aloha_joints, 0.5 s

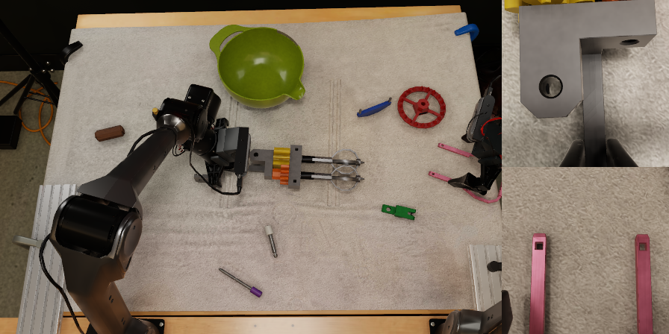R joints -21 104 -64 54 -29 -88, 344 -346 33, 20 45 -87, 92 -39 1, 97. L joints -16 110 -69 50 24 77, 349 112 19, -4 -42 -91, -100 9 0, 12. Camera -33 17 968, 37 6 -93, 0 -100 -7
[-0.271, 1.915, -1.208, 0.877, 0.417, 1.337, 0.12, -0.371, 1.812, -1.113, 0.935, -0.505, -1.541, 0.97]

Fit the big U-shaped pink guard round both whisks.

[-0.271, 1.915, -1.208, 0.877, 0.417, 1.337, 0.00, -0.350, 1.839, -1.076, 0.863, -0.504, -1.500, 0.97]
